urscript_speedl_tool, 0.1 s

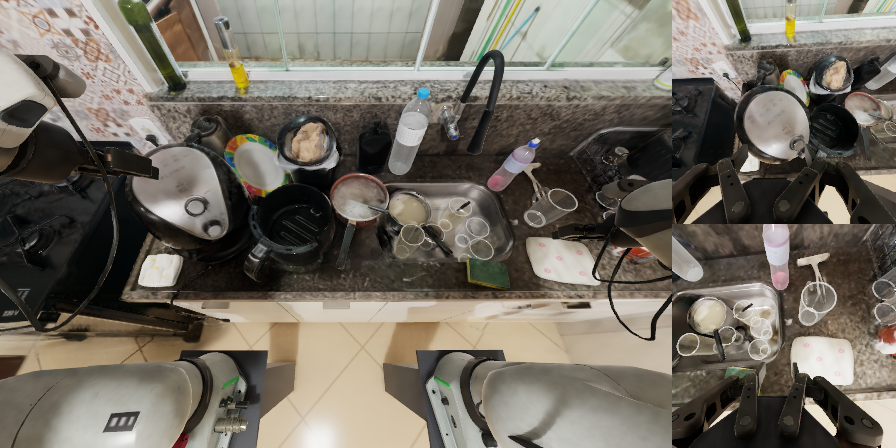R 596 545 267, 1 94 34, 100 2 -9, 47. L -361 319 280, 1 87 49, 100 0 -3, 88. Camera 716, 0 87 49, 100 0 0

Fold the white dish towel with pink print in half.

speedl(in_tool([-0.031, 0.045, 0.133, -0.01, -0.07, 0.05]), a=5) # right
rq_move(132) # right
speedl(in_tool([0.000, 0.000, 0.000, 0.00, 0.00, 0.00]), a=5) # left
rq_move(0) # left
